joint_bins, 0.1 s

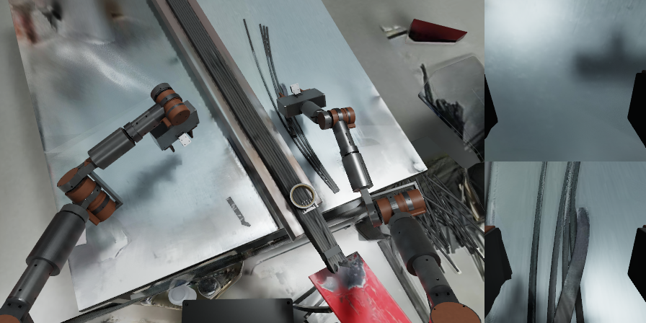R joints -40 79 77 -42 26 40 -8, 814 -207 110, 72 24 -65, 30 -95 -2, 59. L joints -154 -89 143 -56 -49 99 86, 597 168 198, 0 -1 -100, -64 77 -1, 66. Camera 72 -30 1315, 37 0 -93, -2 -100 -1

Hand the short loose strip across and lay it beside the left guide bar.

128 131 133 144 134 114 114 212 128 128 128 128 128 128 128 232
